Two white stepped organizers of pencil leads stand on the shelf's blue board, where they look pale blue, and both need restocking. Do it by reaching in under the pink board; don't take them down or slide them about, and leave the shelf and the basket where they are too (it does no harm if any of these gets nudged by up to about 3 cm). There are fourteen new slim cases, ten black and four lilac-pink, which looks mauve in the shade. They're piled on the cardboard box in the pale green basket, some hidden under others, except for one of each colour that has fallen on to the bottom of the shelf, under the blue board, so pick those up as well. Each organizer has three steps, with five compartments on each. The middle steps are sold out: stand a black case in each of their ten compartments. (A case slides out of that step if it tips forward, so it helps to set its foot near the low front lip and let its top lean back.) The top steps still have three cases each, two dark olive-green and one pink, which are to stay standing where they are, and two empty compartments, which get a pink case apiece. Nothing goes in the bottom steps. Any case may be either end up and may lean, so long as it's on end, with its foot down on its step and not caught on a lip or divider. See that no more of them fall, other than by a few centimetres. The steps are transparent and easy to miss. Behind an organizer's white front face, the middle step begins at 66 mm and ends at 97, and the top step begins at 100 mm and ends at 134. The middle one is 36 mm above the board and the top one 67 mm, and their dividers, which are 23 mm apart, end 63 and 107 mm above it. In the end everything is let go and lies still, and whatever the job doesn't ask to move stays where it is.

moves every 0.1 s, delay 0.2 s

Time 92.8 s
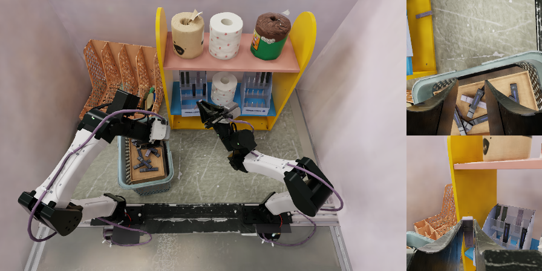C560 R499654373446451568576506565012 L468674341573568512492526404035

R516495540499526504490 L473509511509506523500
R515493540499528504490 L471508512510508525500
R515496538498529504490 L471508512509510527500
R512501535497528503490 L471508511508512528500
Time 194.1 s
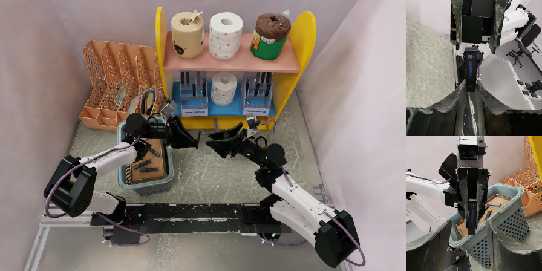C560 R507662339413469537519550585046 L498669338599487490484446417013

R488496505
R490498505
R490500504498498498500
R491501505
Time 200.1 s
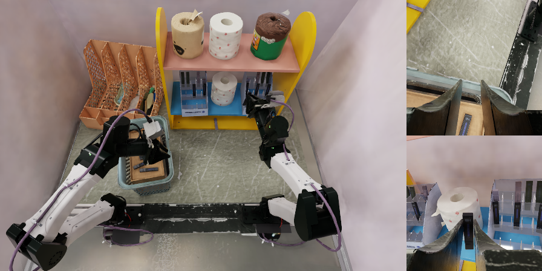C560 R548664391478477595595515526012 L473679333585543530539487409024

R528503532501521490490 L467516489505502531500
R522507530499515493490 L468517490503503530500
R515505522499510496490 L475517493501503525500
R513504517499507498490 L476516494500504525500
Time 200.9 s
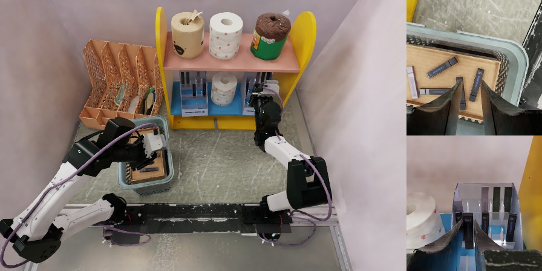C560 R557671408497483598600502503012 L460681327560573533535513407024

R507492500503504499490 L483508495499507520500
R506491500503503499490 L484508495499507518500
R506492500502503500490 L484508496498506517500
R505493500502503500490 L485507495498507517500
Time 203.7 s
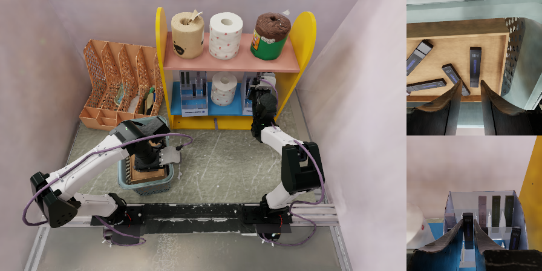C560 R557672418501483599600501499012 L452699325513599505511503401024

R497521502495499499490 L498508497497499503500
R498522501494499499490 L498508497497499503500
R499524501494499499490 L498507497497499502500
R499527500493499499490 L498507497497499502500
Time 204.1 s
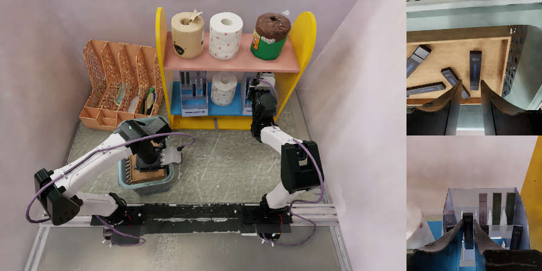C560 R557674418501485599600501499012 L452700325511599503511502401024

R498530500493499499490 L497507497497499502500
R497530500492499499490 L497506497497499502500
R498528500493499499490 L498505497
R498524500494499499490 L499503498
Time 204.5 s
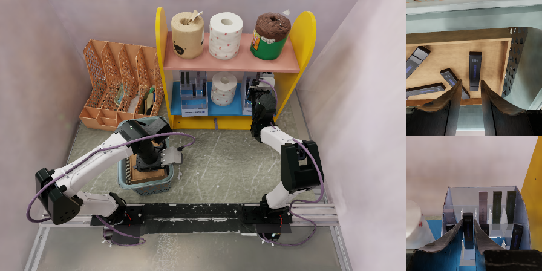C560 R557675418501485599600501499012 L452700325510599502511501401024

R499523500494499499490 L499501499
R499523500494499499490
R499523500494499499490
R498521499495499499490
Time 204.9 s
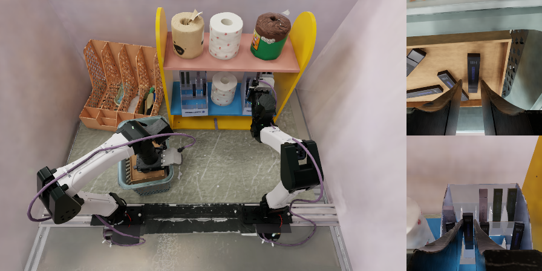C560 R557676418501486599600500499012 L452701325509600501511500401024

R498514499496499499490
R499505499
R500500500
hold
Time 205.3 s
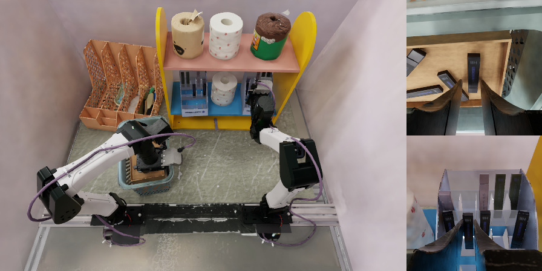C560 R557681418501491600600499499012 L452701325509600501511500401024

R499500500500499500514 L501500500500500500483
R499500500500499500507 L501500500500500500483
R499497500500499500506 L500500500501500500489
R499492500502500501500 L500500500500500500495
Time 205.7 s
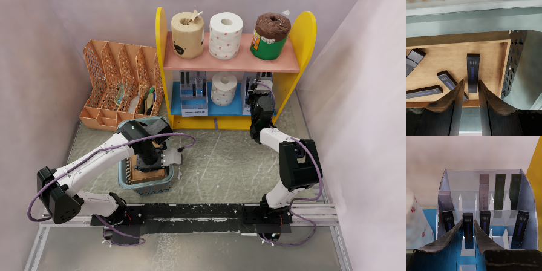C560 R557681418501491600600499499018 L452701325509600501511500401015

R499485491504500501500 L501492500504500496495
R500477482506499501500 L501485499507500493495
R499473468507498502500 L503475499511499487490
R498468458509497503500 L504466500514497482490
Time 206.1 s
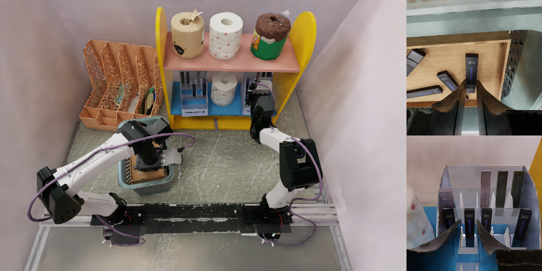C560 R557683417500493600600499500019 L452701325509600501511500401013

R496470465508497503500 L505469501512498484490
R489477465507492506500 L511471503509496482490
R484485464504488508500 L517472506507495481490
R483493464502486509500 L518474507506494481490
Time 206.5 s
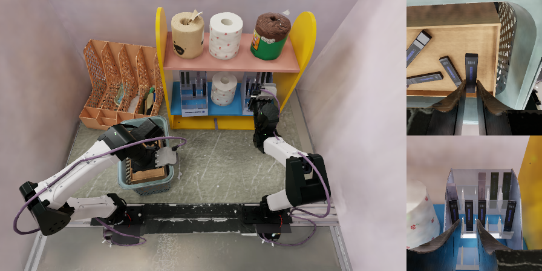C560 R558676407499487599600500501019 L452695323521597511513508401012

R478490462502482512500 L522470508506493476490
R473488463502479515500 L525468508506492473490
R469494460499477516527 L530467509505491470490
R468494458498476517527 L534466509505492468490
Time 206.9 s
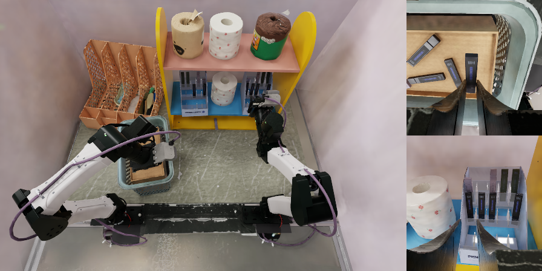C560 R554674396487485598599507514019 L455690324534593514521507402012

R476495470498482513520 L528472508504495475490
R476495470498482512500 L529474508502496476490
R474497468498482512500 L530475508501497476490
R477500470498484510500 L528478507501498478490
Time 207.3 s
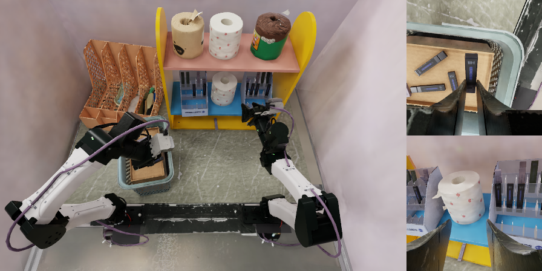C560 R546672385470483594593519533046 L461684325553582520530503405012

R474495466499483511500 L530477508500499477490
R472492464500482511500 L531477507499500476490
R474495466499483510500 L530477508500500477490
R473494463500483509500 L531478508499500476490
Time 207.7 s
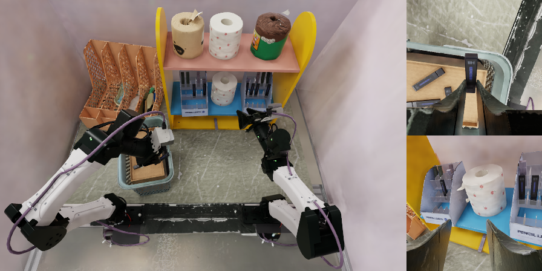C560 R540672376458481589585527546046 L467680327566573520533495406012

R473493462500482509500 L532477508499501476490
R475496465499483509500 L529477508500501477490
R475495464499482509500 L530475509500502476490
R475495463499481509500 L531474509500503474490
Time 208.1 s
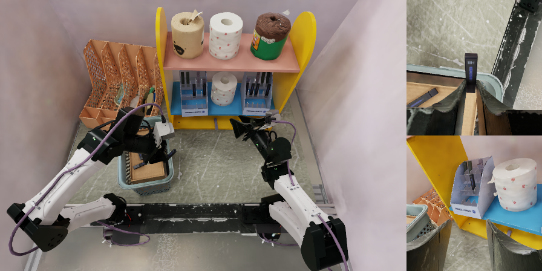C560 R533670365445477580574532559046 L474678328577561517533484407012

R477495467499483508500 L527475509500503476490
R477494464499481509500 L528472508500504475490
R476492462499480509500 L529468508500505473490
R481493468499483508500 L524471507501505477490
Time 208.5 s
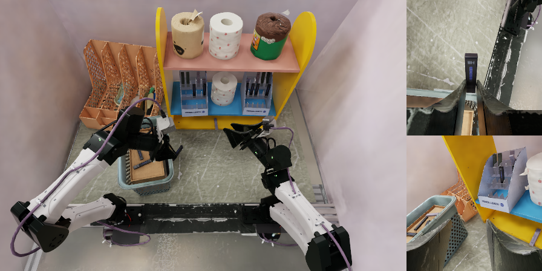C560 R526669355434474570560537571046 L481676330587547514529473408013

R481489466499481509500 L522472507500506477490
R481487465498479509500 L522471507499506476490
R478488464497477509500 L520475507498507476490
R477488465496476508500 L518478507497508478490
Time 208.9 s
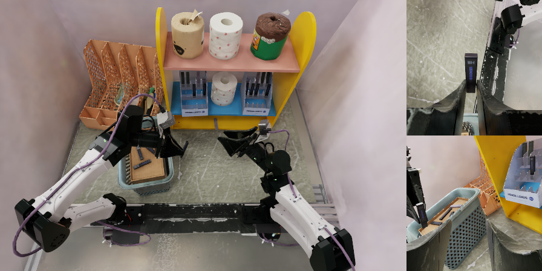C560 R520669346424472558544543579046 L487672332595530510521464409013

R478488479496482505500 L515477507498509479490
R479488492496488503500 L513477505498509481490
R484488500497493502500 L509479502501507485490
R492482501501497503500 L508480501501508487490
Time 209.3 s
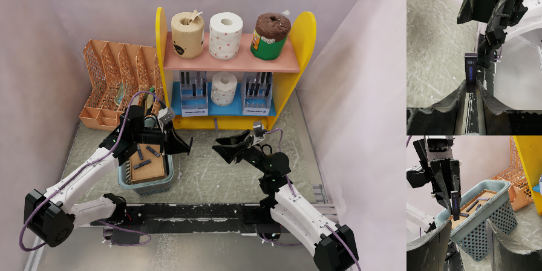C560 R513668337415471543526548584046 L492671334599514503509453412013

R498479499504499504500 L507481502501509487490
R501478497505499505500 L508486505499510488490
R501478497505499505500 L508491505498509490490
R501479497505500505500 L505489503500507492490
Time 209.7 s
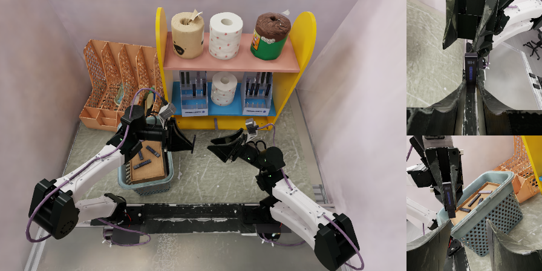C560 R510670338412475542524553582046 L495669335600503495497449414013

R501481498504500504500 L504487502503505493490
R501487499503500503500 L504488502504503494490
R500494500 L506492505503502495490
L507494506503502496490
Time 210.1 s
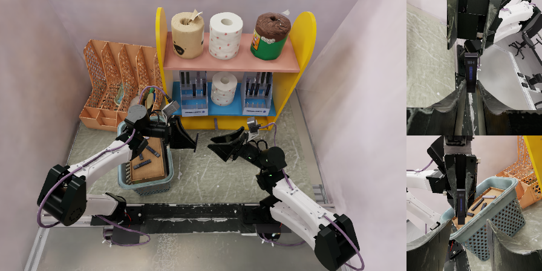C560 R510666338413471540522551584046 L497669337599497487488444418013

R500502501 L505493505503501497490
R500504501 L503490504504500497490
R500504502 L502486502506500496490
R500504501 L502486502506499496490
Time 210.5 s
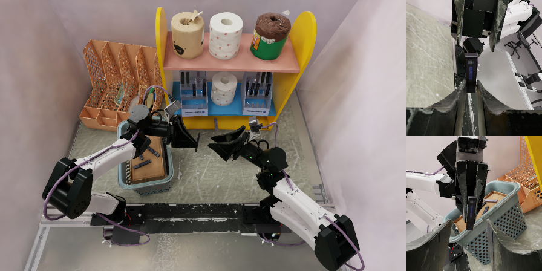C560 R510664337413469539520549585046 L498671338599496485486442420013

R499504501 L502486503506499496490
R500504501 L502487503506499497490
R500504502 L502488502505499497490
R500504502 L502490502504499498490
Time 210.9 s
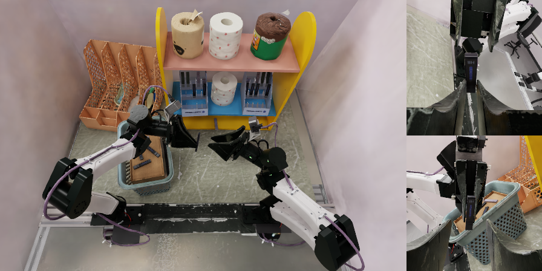C560 R510664337413469539520549585046 L498670338599496485485443419013

R500504502 L501494501503499498490
R500503501 L501497501
R500502501 L501498501
R500502501
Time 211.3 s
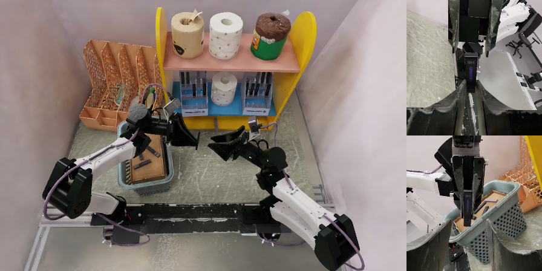C560 R510664338413469539520550584046 L499668338599494485484445418013

R500502501
R500502501
R500502501
R500502501
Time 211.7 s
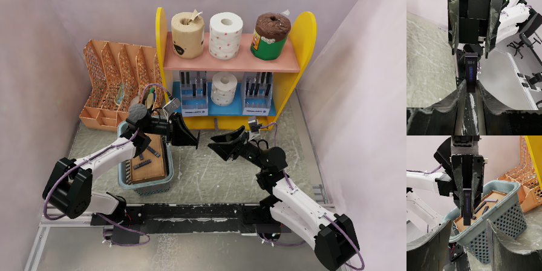C560 R510664338413469539520550584046 L499668339599494485484447417013

hold
hold
R493497503499499500500
R486494505498497499500
R486492505499497499500
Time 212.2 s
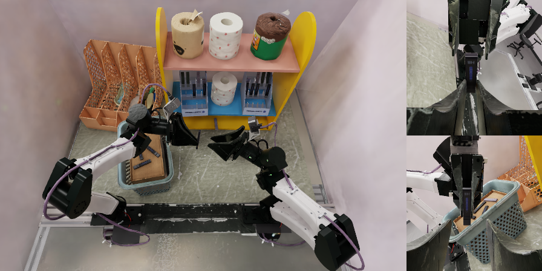C560 R510665338413470539521550584046 L499667339599494486485447417013

R486487506500497500500
R489485504501497501500
R489480502503497502500
R489481501503497502500
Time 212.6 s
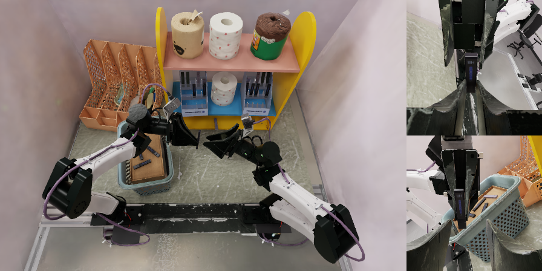C560 R506667340411475538520554582046 L499667339599494486485447417012

R490483501503497501500
R492483501503497502500
R493483501503498502500
R493485500503498502500
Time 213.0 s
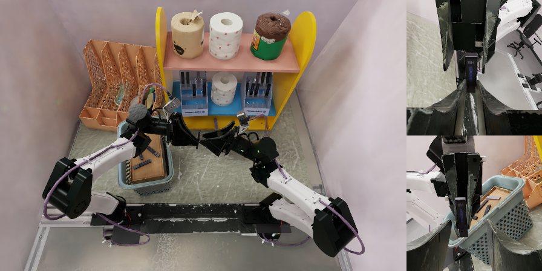C560 R503665341410475536518555582046 L499667339599494486485447417012

R493484499503497502500
R495485499503498502500
R497485499503499502500
R498486497504499502500
